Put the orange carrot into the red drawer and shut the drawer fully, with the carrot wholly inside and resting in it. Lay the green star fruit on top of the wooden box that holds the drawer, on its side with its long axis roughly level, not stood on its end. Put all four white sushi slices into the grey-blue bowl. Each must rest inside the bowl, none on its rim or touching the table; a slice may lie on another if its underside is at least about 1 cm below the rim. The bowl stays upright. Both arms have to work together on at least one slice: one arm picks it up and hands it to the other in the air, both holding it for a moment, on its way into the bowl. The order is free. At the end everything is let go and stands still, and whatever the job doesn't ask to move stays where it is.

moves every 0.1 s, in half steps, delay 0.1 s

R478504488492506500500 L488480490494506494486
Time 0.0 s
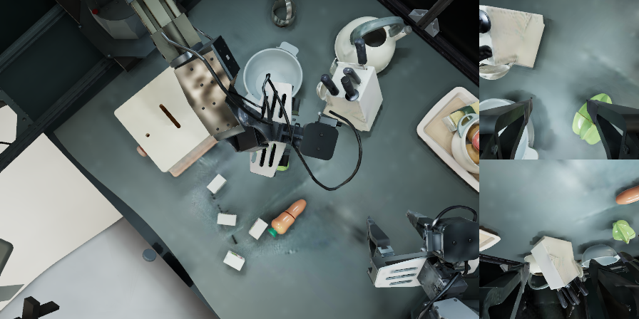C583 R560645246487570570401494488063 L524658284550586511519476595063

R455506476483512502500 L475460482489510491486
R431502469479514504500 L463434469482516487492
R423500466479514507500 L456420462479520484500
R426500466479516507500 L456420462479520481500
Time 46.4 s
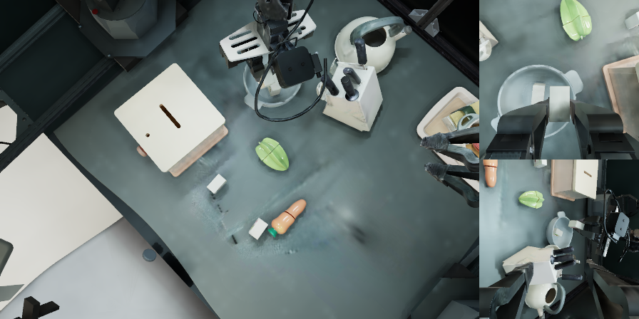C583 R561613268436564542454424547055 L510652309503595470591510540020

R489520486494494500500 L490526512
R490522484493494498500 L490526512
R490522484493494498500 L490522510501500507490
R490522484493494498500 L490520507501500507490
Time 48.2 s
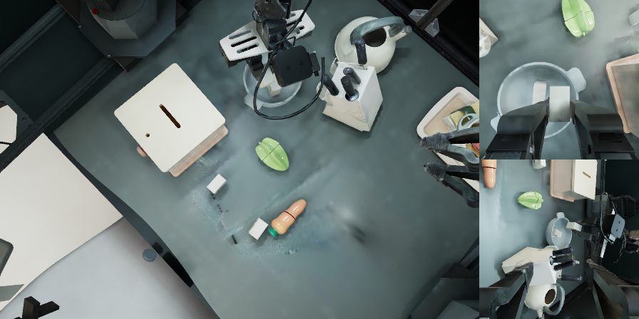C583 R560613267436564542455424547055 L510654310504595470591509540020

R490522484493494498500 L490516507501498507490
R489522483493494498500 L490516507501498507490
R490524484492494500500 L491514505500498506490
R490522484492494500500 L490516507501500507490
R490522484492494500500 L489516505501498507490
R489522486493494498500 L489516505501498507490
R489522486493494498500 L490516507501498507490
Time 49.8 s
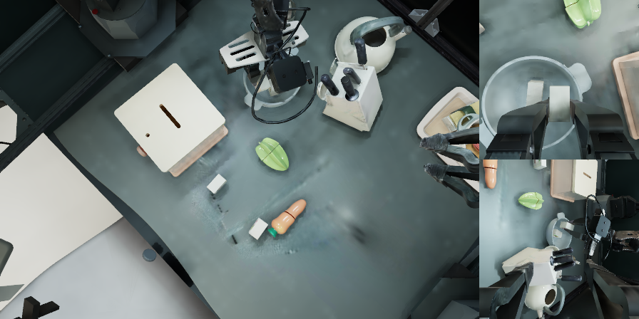C583 R560613267435564542454424547055 L509664311501595470591511540020

R490524484493494498500 L486526508501498507510
R489522486493494498500 L486520508501500507507
R489522486493494498500 L486518508501500507500
R490522487493496498500 L486516508501500507500
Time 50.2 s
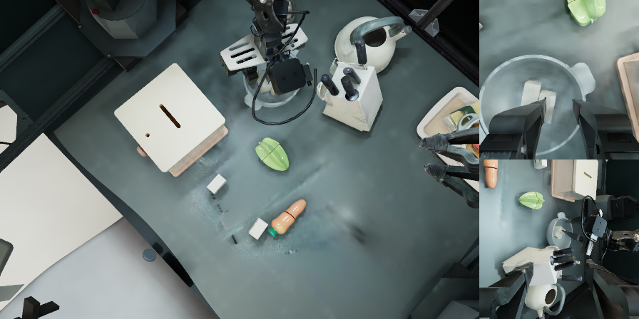C583 R560613267436564542454424546055 L509666311502595470591511540030

R489520486492496500500 L484518507501500507500
R489522486492494500500 L484490507501498507500
R489520486494494500500 L486464505501500507500
R490522484493494498500 L492438472503492506533
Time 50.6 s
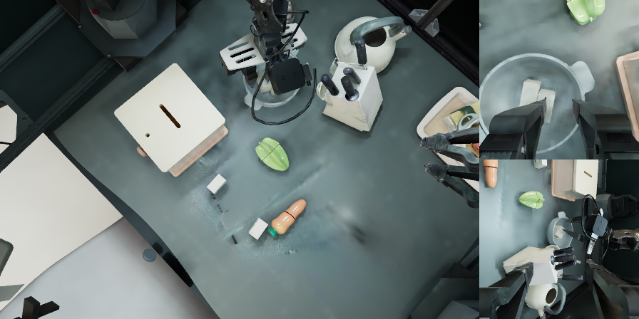C583 R561613267436564542455424547055 L508665311500596471591512540029

R490522484493494498500 L500426439506486503533
R489522483493494498500 L496446415506488500521
R489522486494494500500 L494470412507488499500
R489520486494494500500 L496486415507486499500
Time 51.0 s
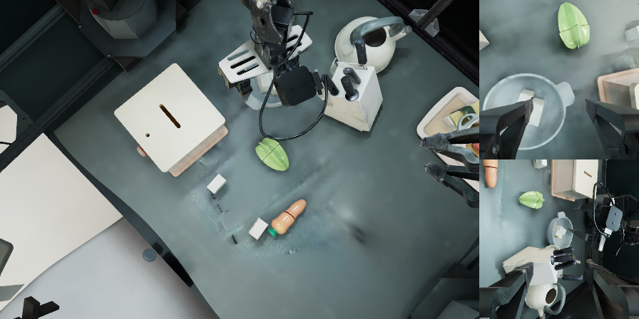C583 R561613267436564542455424547055 L509653301503596474586511549062

R490522484493494498500 L497500445507492502500
R489522483493494498500 L488516447507490502500
R490522484493494498500 L481530443510482502500
R489522483493494498500 L475536427510480502500
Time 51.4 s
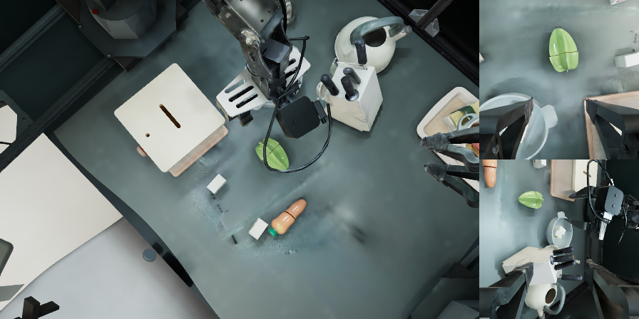C583 R561613268436564542455424547055 L508652290506597477581508557062

R490522484493494498500 L480526450507490502500
R488522484492494500500 L467528462508488500500
R488520484493494501500 L458526468510482499500
R489520486493494498500 L450528462511482500500
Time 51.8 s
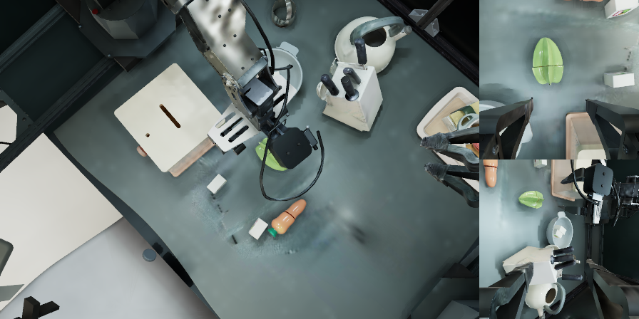C583 R561613268436564542455424547055 L504655281509598482574506567062

R490522484493494498500 L453530471510490502500
R490522484493494498500 L465526481507490502500
R489522483492494500500 L473522487507492502500
R489520486493494498500 L475522488507494502500
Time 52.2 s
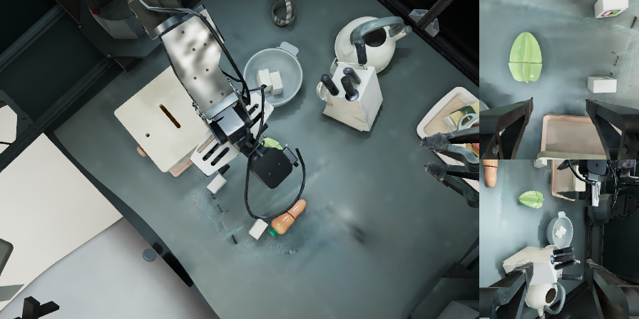C583 R561613268436564542454424547055 L497658275511598486569503573062

R489522483492494500500 L476520490506496500500
R488520484493494501500 L485516495
R489522483492494500500 L487516495
R490522484493494498500 L486520497
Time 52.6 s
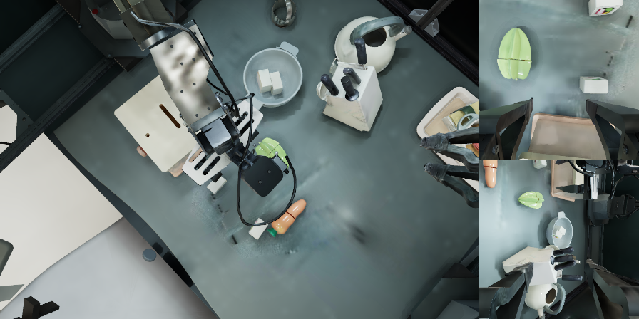C583 R560613267436564542455424547055 L494659272512598487567502575062

R490524484493494498500 L485522495
R489522486493494498500 L483522494
R490522484493494498500 L489520497506500503500
R490522484493494498500 L493516501
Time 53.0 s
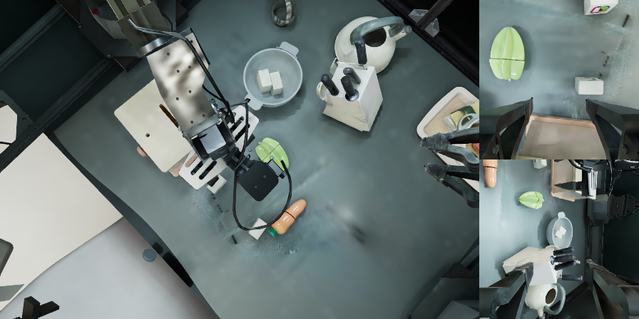C583 R561613267436564542455424547055 L492661271512598487566501575062

R490522484492494500500 L494514503
R490522484492494500500 L496512504
R489520486494494500500 L497510503
R489522486493494498500 L496510504
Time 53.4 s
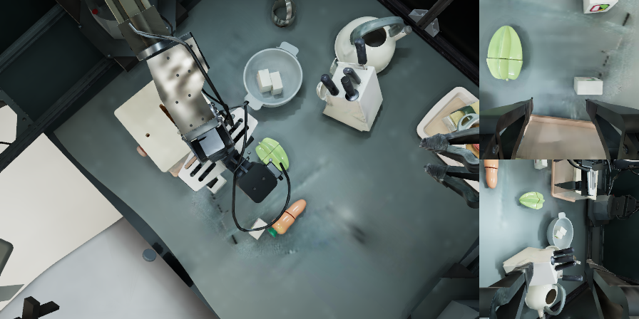C583 R560613267436564542454424547055 L492661270512598488566501575062

R489522486494494500500 L496510504
R490522484493494498500 L496510504
R490520484494494500500 L496510504
R490522484493494498500 L496510504
R490522484493494498500 L496510504
R490522484493494498500 L496510504
R490522484493494498500 L496510504
R490522484493494498500 L496508504
R490522484493494498500 L497506503
